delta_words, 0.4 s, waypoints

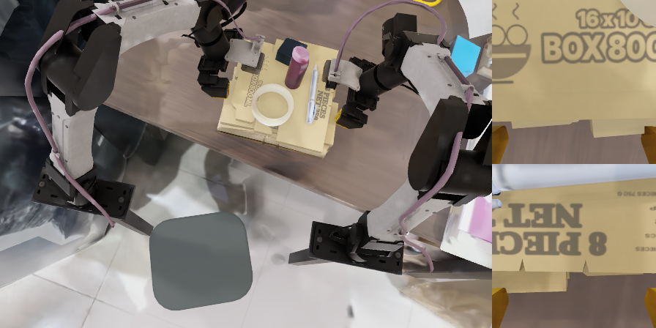R 274 794 389, -35 93 7, 22 0 98, 94. L 14 795 446, 34 93 -12, -25 -3 -97, 94. Camera 867, 6 96 28, 100 -6 0

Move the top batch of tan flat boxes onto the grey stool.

R left 6 up 2 near 11 tipnear 1 cw 1 tipleft 1 L right 1 up 4 away 1 tipaway 1 tipright 1
